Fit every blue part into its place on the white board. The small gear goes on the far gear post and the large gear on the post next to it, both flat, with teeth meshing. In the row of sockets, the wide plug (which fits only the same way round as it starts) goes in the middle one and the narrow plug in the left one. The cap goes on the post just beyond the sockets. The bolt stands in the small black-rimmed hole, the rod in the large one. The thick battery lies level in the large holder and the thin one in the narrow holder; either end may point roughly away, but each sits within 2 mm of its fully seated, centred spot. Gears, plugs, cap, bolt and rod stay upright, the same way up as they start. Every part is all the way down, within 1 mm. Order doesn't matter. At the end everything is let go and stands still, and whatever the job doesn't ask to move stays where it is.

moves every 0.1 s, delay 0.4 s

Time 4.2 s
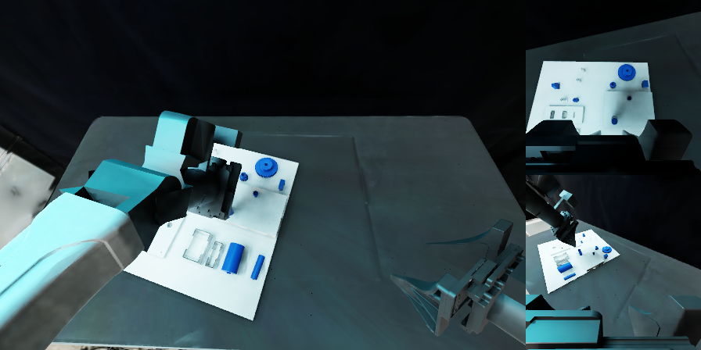C559 R553594267452552570583500556073 L475610298516585551596500470041

R500504499 L500516492495501501500
R500504499 L500516492495501502500
R500504499 L500517492495501502500
R500503499 L500516492495501501500
L499516492495501501500
L499517492495501501500
L499517492495501502500
L504506503496502500500
L509496514497502499500
L510507516497502499500
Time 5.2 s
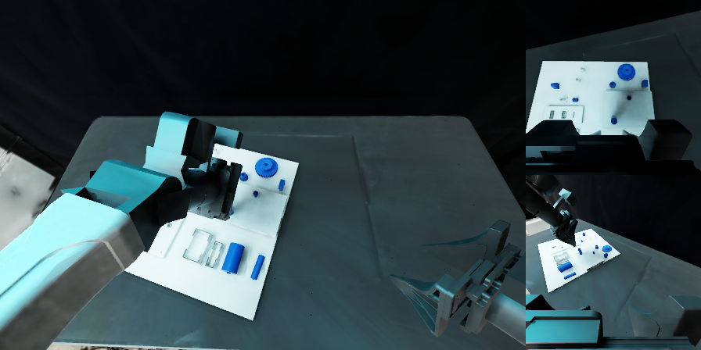C559 R553595267452553570583501556073 L475610298516585551595500470041

L509518513
L505523503497502500500
L503529498495502501500
L501532494495502501500
L501532493495501501500
L499532490494501501500
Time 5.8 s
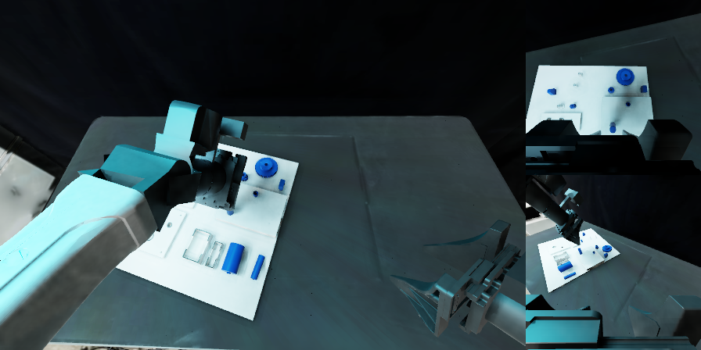C559 R553595267452553570583501556073 L477611302517585550595499469041

L500530491495501501500
L500529491495501501500
L499528491494501502500
L499525491494501502500
L500525491495501501500
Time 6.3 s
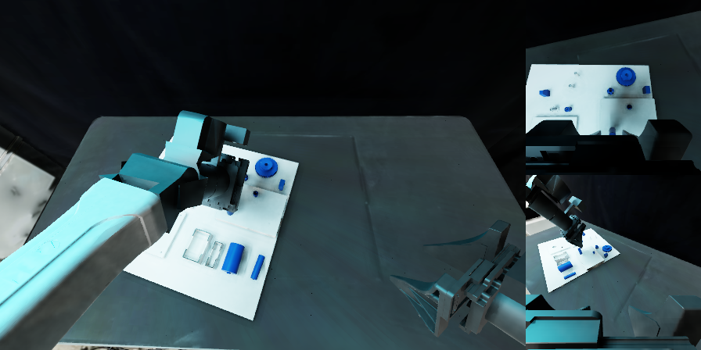C559 R553595267452553570583501556073 L478617304518584551595498469041

L500525491495501501500
L499526490495501501500
L499523491495501501500
L499521490495501501500
L499519491495501501500
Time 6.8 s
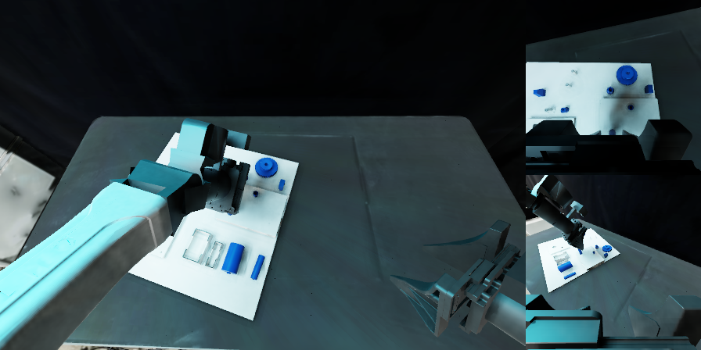C559 R553595267452553570583501556073 L478620304518585550595498469041

L499518491495501501500
L499518491495501501500
L499518491495501501500
L499517491495501501500
L499518491495501502500
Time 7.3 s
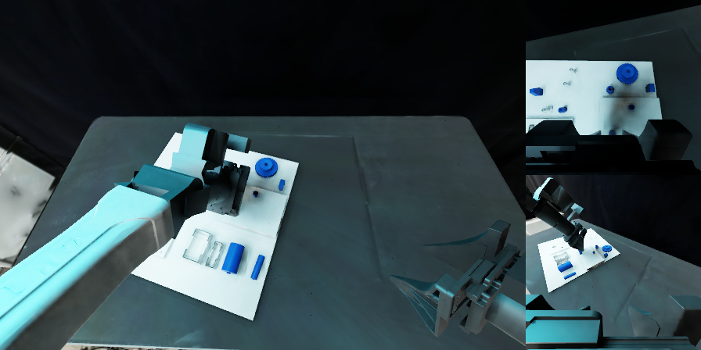C559 R553595267452553570583501556073 L478621303518585550595498469041

L499518491495501502500
L499518491495501501500
L499517491495501501500
L499518491495501502500
L499518491495501502500
L499518491495501502500
L499517492495501502500
L499517492495501502500
L499515492496501501500
L499512492496501501500
L499511493497501501500
L500510494497501501500
L500510493497501501500
L500510494497501501500
L499510494497501501500
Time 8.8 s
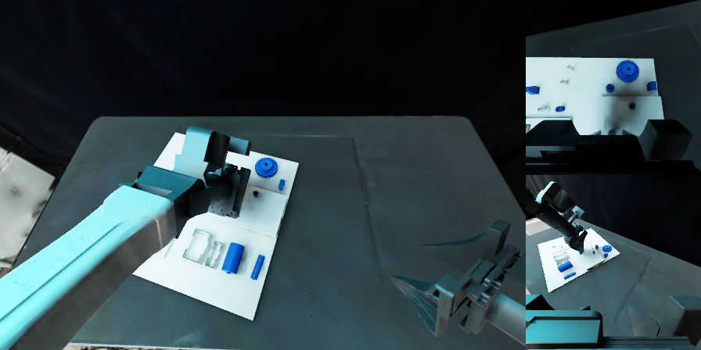C559 R553595267452553570583501556073 L478623303518586549595498469041

L499510494497501501500
L499510494497501501500
L497511492496501502500
L495512490495500503500
L495512490495500503500
L497510494497500502500
L498508498499500502500
L498507498
L498507498
L498507498
L499507498
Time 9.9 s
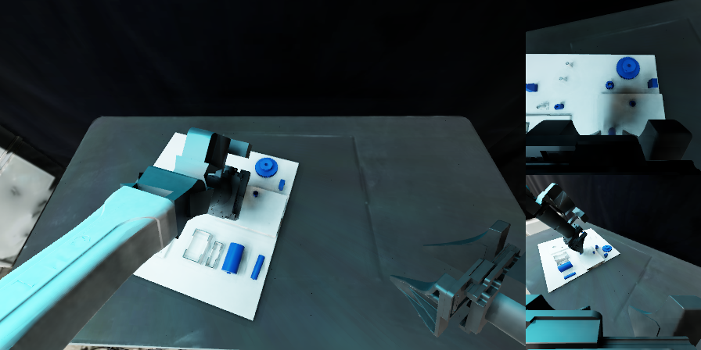C559 R553595267452553570583501556073 L478624301517587547595498469041

L499507498
L499506498
L498505498
L498505498
L498504498
L499503499
L499503499
L499503499
L499503499
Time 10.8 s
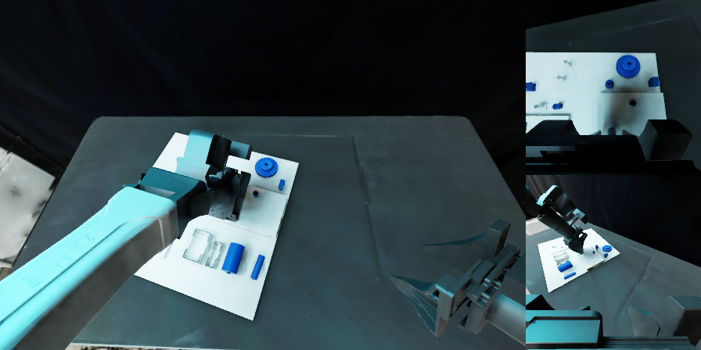C559 R553595267452553570583501556073 L478625301517587546595498468041

L498502500
L498502500
L498502500
L498502500
L498502500
L499502500
L499501500
L498501500
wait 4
L499501500500499500460
L499501500500499500460
L499500500500500500474
L500500500500500500488
L500500500500500500488
L500500500500500500488
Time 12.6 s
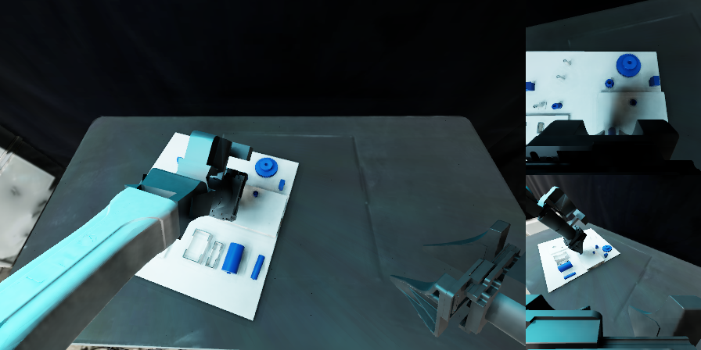C559 R553595267452553570583501556073 L477626301516587546595499468020

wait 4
L500490501502500499490
L500481501504500498490
L500476501505500498490
L500471501507500498490
L500465501508500497490
L500460502509500497490
L489461498507496498490
L478465493504492499490
L467471489502489500490
L457474489502486499490
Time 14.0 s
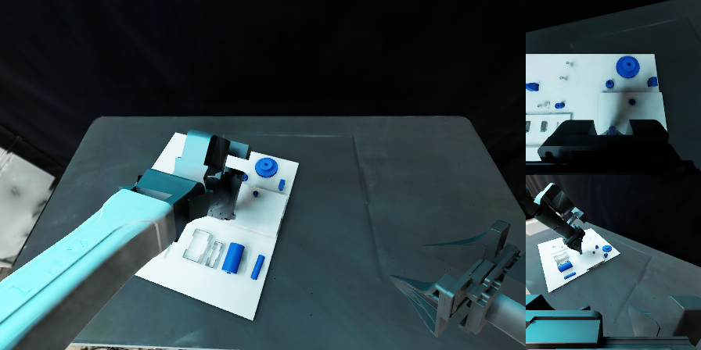C559 R553595267452553570583501556073 L477623301517586548595499468013

L458478490502486499490
L458479489502486499490
L459480488503486499490
L460481488503486499490
L458482487502487498490
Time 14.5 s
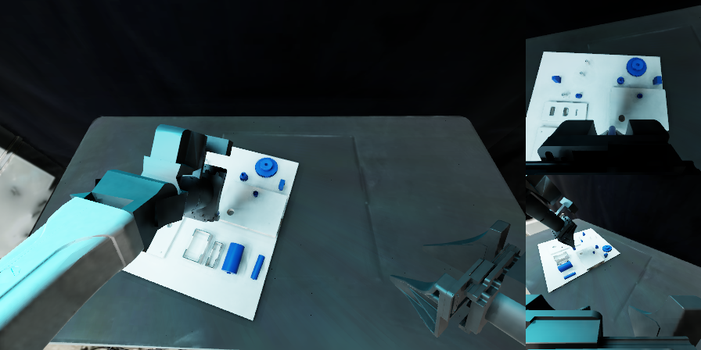C559 R553595267452553570583501556073 L468617297512586550597500476013

L458484486502489498490
L465485487502491498490
L466487487502491498490
L467488488502492498490
L467489488502492498490
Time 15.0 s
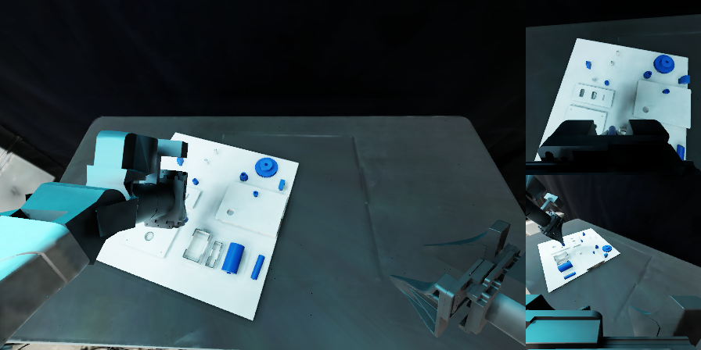C559 R553595267452553570583501556073 L452615293503587550600501491013

L478488491503494498490
L486493494502497498490
L491497497502498498490
L490499498502498498490
L491501499501498497490
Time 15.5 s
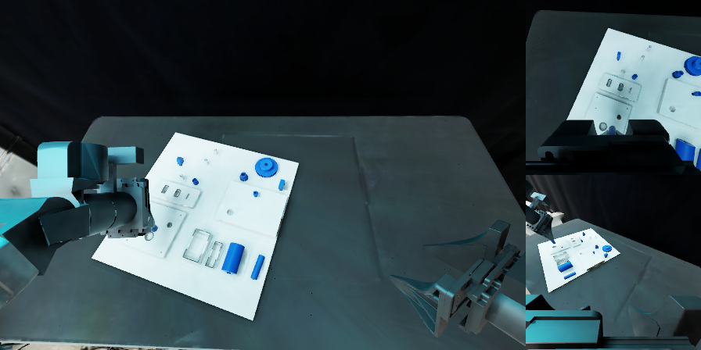C559 R553595267452553570583501556073 L436615288496588548600502506013

L493501499501498497490
L496500500501499497490
L499503500
L500505501
L500504500
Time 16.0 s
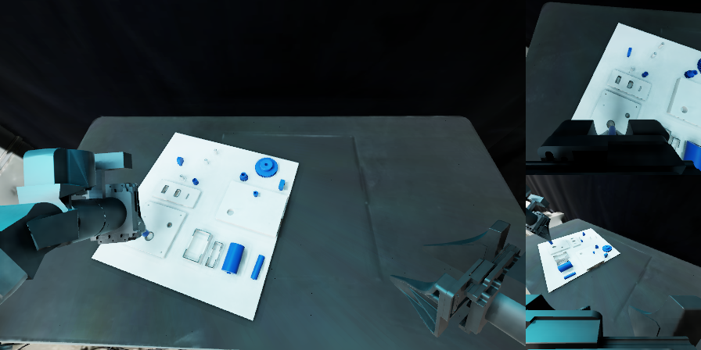C559 R553595267452553570583501556073 L432617287494588547600502510013

L500505499
L500505500
L500503500
hold
hold
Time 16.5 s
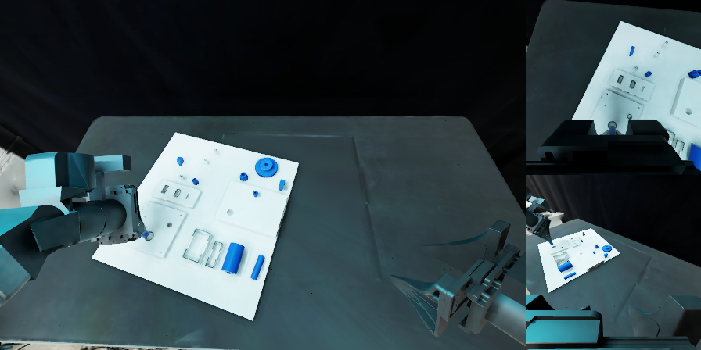C559 R553595267452553570583501556073 L431619287494588547599502510013

hold
L500498501
hold
L501498501
L501498501
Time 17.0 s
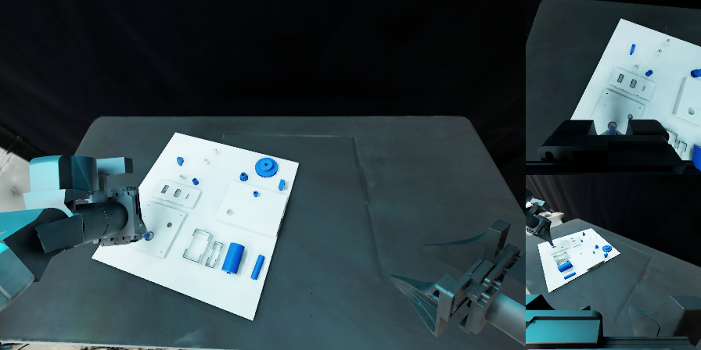C559 R553595267452553570583501556073 L431621286494588547599502510013

L500498501
hold
hold
hold
hold
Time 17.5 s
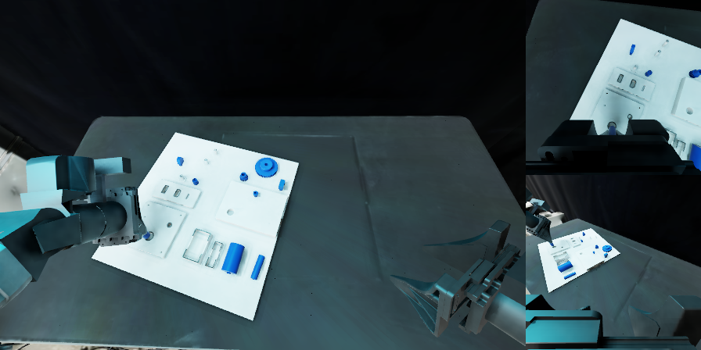C559 R553595267452553570583501556073 L431621287495588547599500510013

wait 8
L500500502501501501490
L499502504501502502490
L499505502
L500508499498501501490
L500511497496501500490
L501513496495500500490
L501514496495500500490
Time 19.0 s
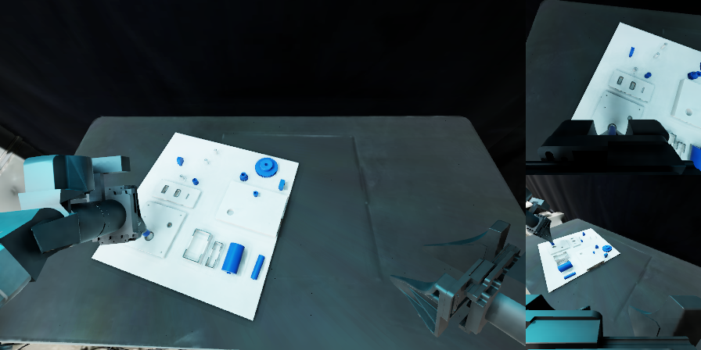C559 R553595267452553570583501556073 L431620288495587549600500509013

L501513496495500500490
L501513496495500500490
L501513496495500500490
L501513496495500500490
L500500500500500500490
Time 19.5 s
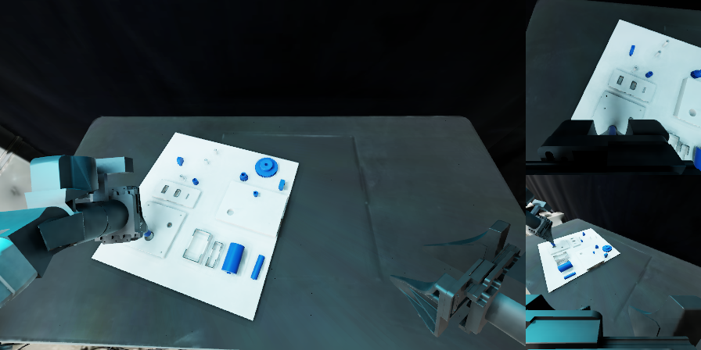C559 R553595267452553570583501556073 L431622288496588548600500509013

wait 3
L500485500504500501490
L500469501508500501490
L501471497506500501490
L501478493503500500490
L501490493
L501497497
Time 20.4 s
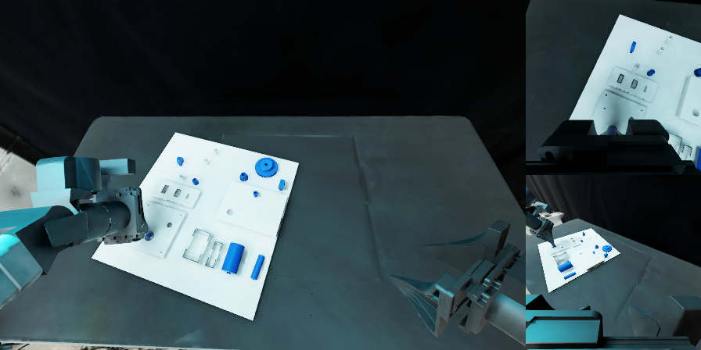C559 R553595267452553570583501556073 L431623288496588547600500509013

L501500499500500500490
L501503499499500500490
L501506500
L501508500498500500490
L501508499
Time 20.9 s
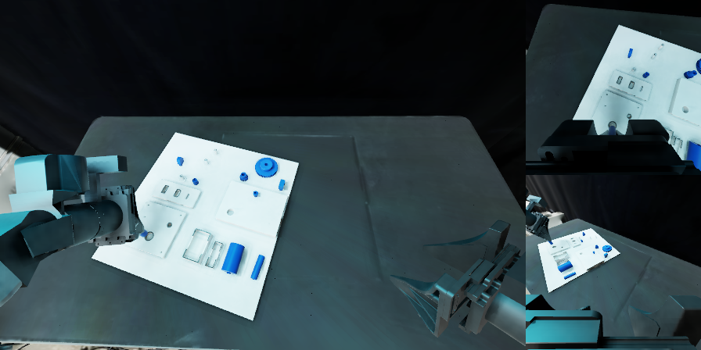C559 R553595267452553570583501556073 L431618287496587549600500509013

L501508498
L501506498
L501505498
L501505499
L501503499
L501502499
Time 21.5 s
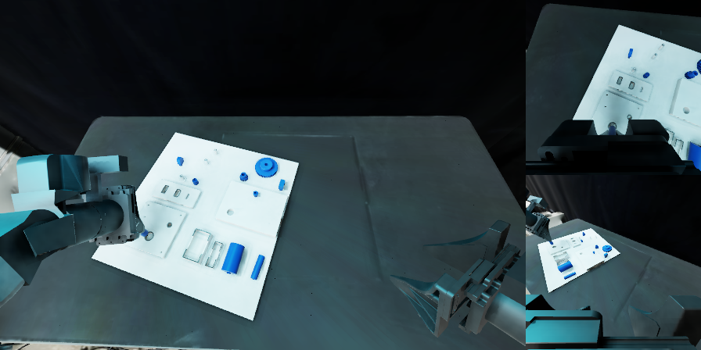C559 R553595267452553570583501556073 L431619287496587549600500509013

L501502499
L501502499
L501502499
L501502499
L501502499
L500502499
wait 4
L501502500500499499490
L501504502
L501505501499499499490
L501507500
L501506500498499499490
L501506500
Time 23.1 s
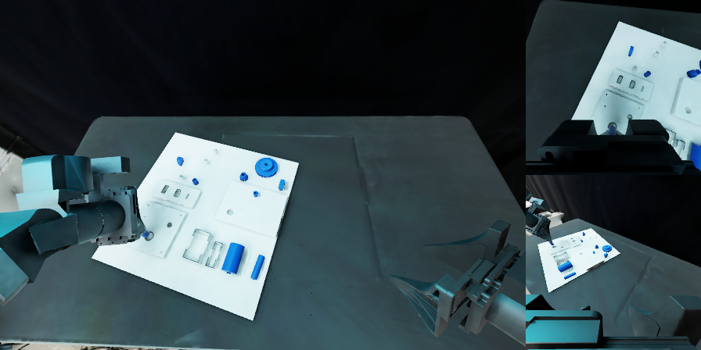C559 R553595267452553570583501556073 L431620287496588548600500509013

L501506500
L501505500499499499490
L501506500498499499490
L501508499498499499490
L501507499498499499490
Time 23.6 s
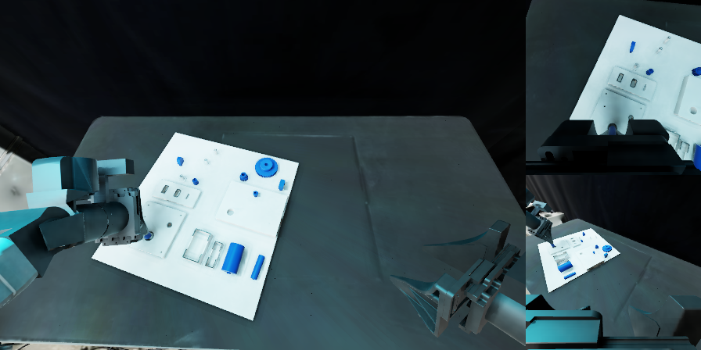C559 R553595267452553570583501556073 L431623287496589546600500509013

L501509498497499499490
L501509497497499499490
L501509497497499499490
L501509496496499499490
L502512496495499499490
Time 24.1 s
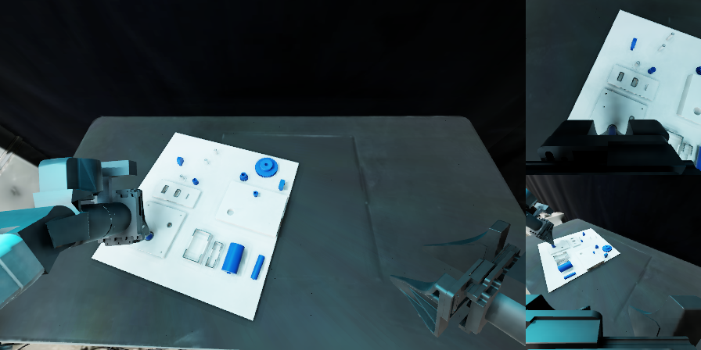C559 R553595267452553570583501556073 L431625287496589544600500509013

L500500500500500500490
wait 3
L500496500501500500515
L500492501502500500515
L503479506506500500514
L506466512510500500500
L502458511511500501500
L496450509513499502500
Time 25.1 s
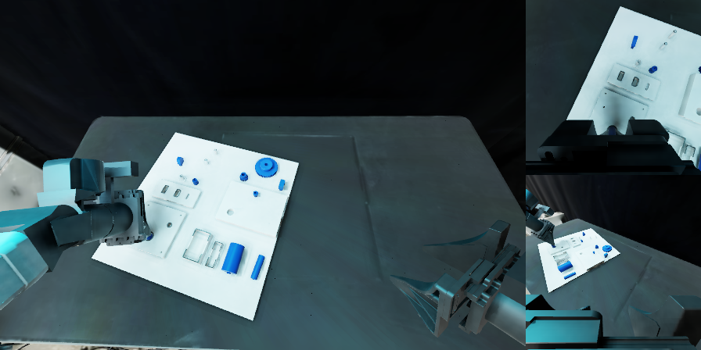C559 R553595267452553570583501556073 L431626287496590544600500508022

L505442507512500501508
L514436505510502500508
L525450499508504500500
L532466494507505500500
L534481485504505500500
